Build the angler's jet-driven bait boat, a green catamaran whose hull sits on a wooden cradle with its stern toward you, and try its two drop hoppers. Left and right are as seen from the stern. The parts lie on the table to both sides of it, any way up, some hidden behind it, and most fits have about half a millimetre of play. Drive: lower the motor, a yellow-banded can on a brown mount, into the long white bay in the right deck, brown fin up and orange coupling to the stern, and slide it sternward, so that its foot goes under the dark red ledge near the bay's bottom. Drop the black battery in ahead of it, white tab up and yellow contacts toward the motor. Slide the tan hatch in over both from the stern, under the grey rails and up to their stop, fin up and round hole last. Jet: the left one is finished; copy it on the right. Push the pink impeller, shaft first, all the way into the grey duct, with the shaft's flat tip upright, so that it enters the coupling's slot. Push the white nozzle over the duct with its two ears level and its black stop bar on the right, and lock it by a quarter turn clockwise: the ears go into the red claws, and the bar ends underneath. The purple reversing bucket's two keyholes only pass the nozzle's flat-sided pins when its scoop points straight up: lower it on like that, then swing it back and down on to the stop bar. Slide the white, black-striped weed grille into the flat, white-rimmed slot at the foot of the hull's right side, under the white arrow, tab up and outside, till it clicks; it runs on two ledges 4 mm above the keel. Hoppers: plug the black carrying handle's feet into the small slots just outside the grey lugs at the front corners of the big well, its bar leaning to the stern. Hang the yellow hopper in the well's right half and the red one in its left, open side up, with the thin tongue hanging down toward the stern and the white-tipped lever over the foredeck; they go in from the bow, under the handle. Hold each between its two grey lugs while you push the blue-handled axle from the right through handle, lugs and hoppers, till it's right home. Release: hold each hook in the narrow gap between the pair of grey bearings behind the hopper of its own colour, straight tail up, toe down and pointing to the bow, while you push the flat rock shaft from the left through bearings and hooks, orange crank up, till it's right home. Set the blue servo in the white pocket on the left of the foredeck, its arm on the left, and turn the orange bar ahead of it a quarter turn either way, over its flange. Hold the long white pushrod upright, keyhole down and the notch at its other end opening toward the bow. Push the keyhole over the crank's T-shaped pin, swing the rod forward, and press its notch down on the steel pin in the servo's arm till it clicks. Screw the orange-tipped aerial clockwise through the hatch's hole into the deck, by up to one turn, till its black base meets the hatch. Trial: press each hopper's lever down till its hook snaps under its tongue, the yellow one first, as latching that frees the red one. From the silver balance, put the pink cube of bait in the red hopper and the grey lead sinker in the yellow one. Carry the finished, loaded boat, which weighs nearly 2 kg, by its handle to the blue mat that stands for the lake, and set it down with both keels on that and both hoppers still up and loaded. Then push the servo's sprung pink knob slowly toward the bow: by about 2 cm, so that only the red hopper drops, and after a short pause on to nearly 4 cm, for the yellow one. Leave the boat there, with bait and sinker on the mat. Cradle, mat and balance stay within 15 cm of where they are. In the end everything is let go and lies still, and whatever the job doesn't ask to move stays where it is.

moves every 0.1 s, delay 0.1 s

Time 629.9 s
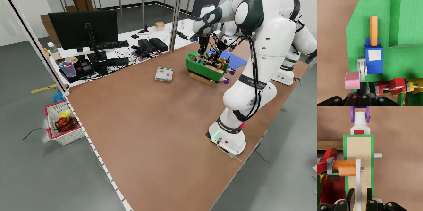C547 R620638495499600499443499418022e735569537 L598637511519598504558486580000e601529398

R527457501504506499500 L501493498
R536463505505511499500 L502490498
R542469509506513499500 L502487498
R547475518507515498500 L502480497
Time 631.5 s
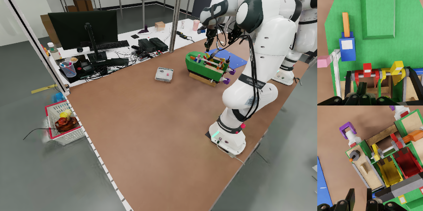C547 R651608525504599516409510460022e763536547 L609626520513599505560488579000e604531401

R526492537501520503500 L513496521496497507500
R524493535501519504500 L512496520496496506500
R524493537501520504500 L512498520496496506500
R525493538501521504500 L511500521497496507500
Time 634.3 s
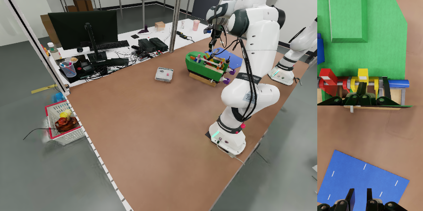C547 R682595585499600502416498555022e793522538 L620634534500600500558500581000e608543417

R501501498500503502500
R500501496500503502500
R500501496500503502500
R500501496500503502500
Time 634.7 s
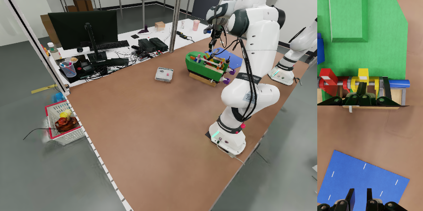C547 R682595586498600502417497556022e793522537 L620634534500600500558500581000e608543417

R501501497
hold
hold
hold
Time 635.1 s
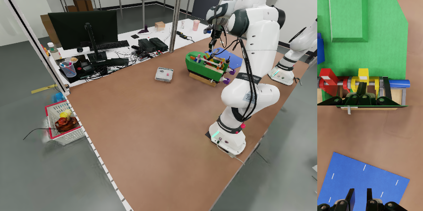C547 R682595585497600502419496558022e794522536 L620634534500600500558500581000e608543417

hold
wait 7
L499507501
L499513501
L495518504
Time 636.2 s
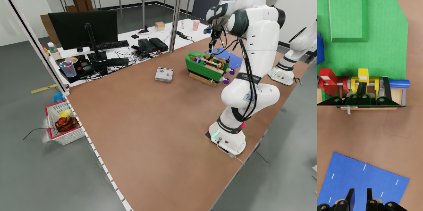C547 R682595585497600502419496558022e794522535 L620634534500600500558500581000e608543417

L491521508
L489522510
L489522511
L492517510
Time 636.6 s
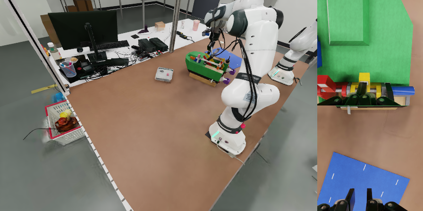C547 R682595585497600502419496558022e794522535 L618639535500600500558500582000e608544418

L493515510
L494513510
L495510509
L495510509
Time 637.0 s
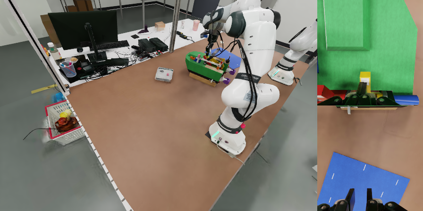C547 R682596585497600502419496558022e794522535 L617643535500600500558500582000e607545420

L495511509
L495510509
L495512509
L494513510
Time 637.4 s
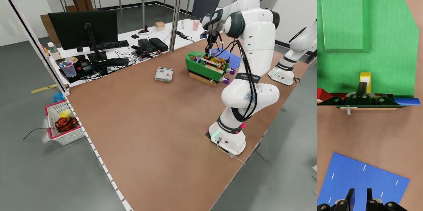C547 R682595585496600502419496558022e794522535 L616644536501600500558499582000e607546420

L494514510
L494513510
L495512509
L495512509
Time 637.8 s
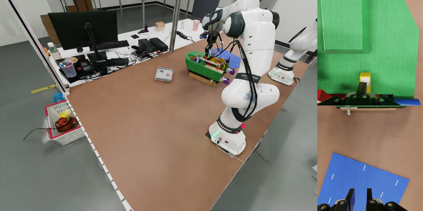C547 R682595585496600502419496558022e794522536 L616644536501600500558499582000e606546420

L495512509
L495512509
L495512509
L496510507
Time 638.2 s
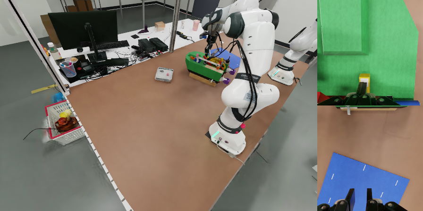C547 R682595585496600502419496558022e794522536 L616645537501600501558499581000e606546421

L497510505
L498510504
L498510503
L498510503
L498509503
L498509503
L498509503
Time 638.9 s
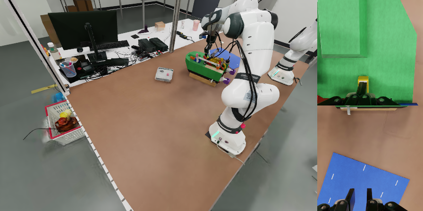C547 R682595585496600502419496558022e794522536 L615645538501600501558499581000e606547422

L498509503
L499507502
L500507501
L500507500
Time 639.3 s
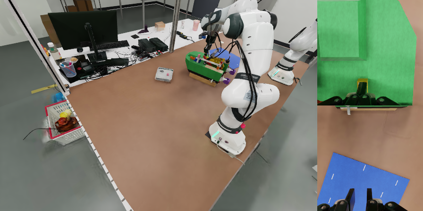C547 R682595585496600502419496558022e794522536 L615646538500600501558499581000e606547422

L501507499
L501507499
L501506499
L501506499
L501506499
L501506498
L501506498
L501501498
L502495498
L502486496498500501500
L503476494497500501500
L501463486495500503500
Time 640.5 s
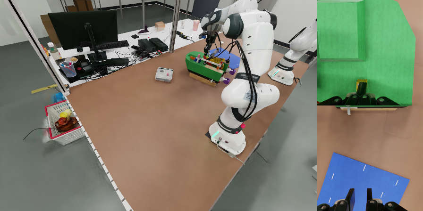C547 R682595585496600502419496558022e794522536 L614646539500600501558499581000e607548422

L500450478493500504500
L496450469492500506500
L494454464491500506500
L493461462492499506500
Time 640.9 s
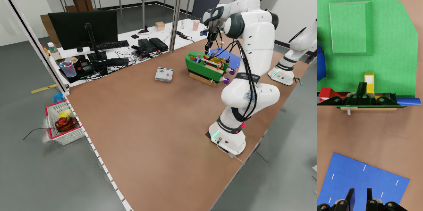C547 R682595585496600502419496558022e794522536 L614639535496600495559506580000e608547422

L495469469494499505500
L496479471495498504500
L497485472495498504500
L497489472495498503500
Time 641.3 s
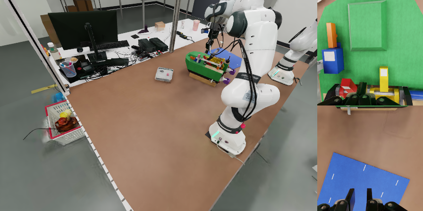C547 R682595585496600502419496558022e794522536 L612635530492599490560513579000e608545420

L497489473496498503500
L497487474496498503500
L498485474496498503500
L498484474497497503500
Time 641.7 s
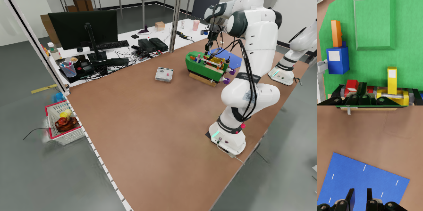C547 R682595585496600502419496558022e794522536 L610637527490599487560517578000e608545420

L498484474497497503500
L499484475497497503500
L498484476497497503500
L498485476497497503500
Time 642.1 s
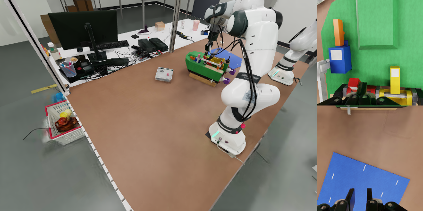C547 R682595585497600502419496558022e794522536 L610637526489598486560518578000e609544419

L498485477497497502500
L498485477497497502500
L498485477497497502500
L498485477497497502500
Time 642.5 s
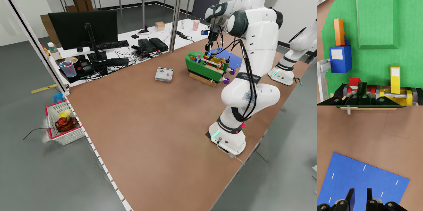C547 R682595585497600502419496558022e794522536 L610637526489598486560518578000e609544419

L497488480497497502500
L500490493
L503493503
L504497507
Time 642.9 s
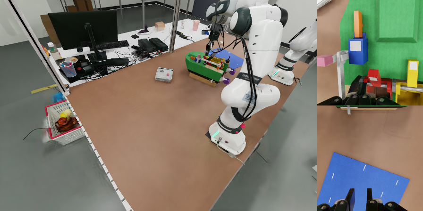C547 R682595585497600502419496558022e794522536 L609634518487597481557523579000e609541415

L504501508
L504503508
L503503508
L502503508
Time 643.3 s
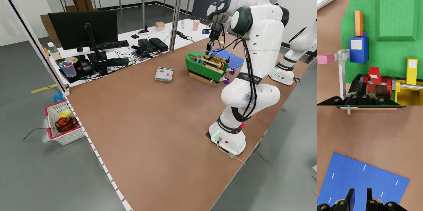C547 R682595585497600502419496558022e794522536 L609633518487597482557523579000e609540415

L502503508
L501503506
L501502505
L501500504
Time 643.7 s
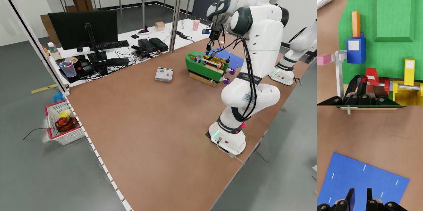C547 R682595585497600502419496558022e794522536 L609634519487598483557522579000e609540415

L501499503
L501499502
hold
hold
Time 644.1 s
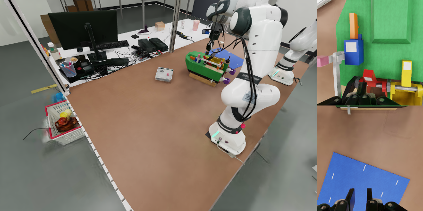C547 R682595585497600502419496558022e794522536 L610634521487598483557521579000e609541416

L500500498
L500500498
L499499498
L499499498
L499499498
L499499498
L500506497
L502512497
L498516500
L494520503
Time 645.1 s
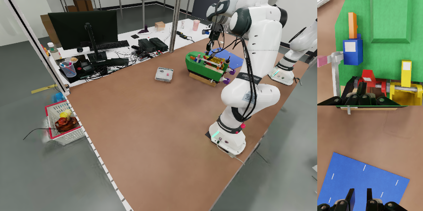C547 R682595585497600502419496558022e794522536 L610635521487598483557521579000e609542416

L491521506
L490520509
L491515509
L492513509
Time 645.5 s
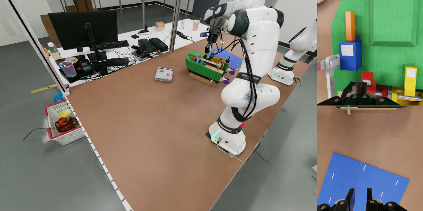C547 R682595585497600502419496558022e794522536 L608640521488597481556523580000e608543418

L493511509503502500500
L494509509503502500500
L494509508502502500500
L494510508
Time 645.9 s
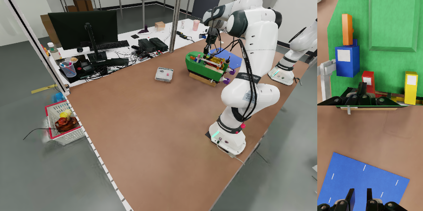C547 R682595585497600502419496558022e794522536 L607643522488598481556522580000e608545419

L494509507502502500500
L494510508502502500500
L494510508502502500500
L494509507502503500500
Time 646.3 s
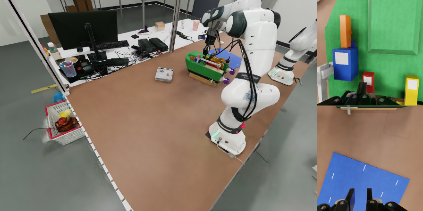C547 R682595585497600502419496558022e794522536 L606645522489598481556522580000e607545420

L495507507502503501500
L495507507502503501500
L495507507502503501500
L495507507502503500500
L495507507502503500500
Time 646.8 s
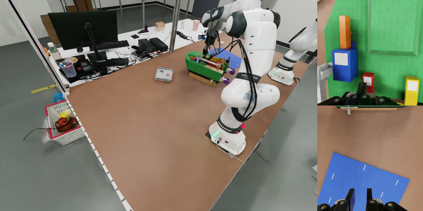C547 R682595585497600502419496558022e794522536 L606645522488598481556522580000e607545420

L496507506502502500500
L497505503
L498504501
L499504499
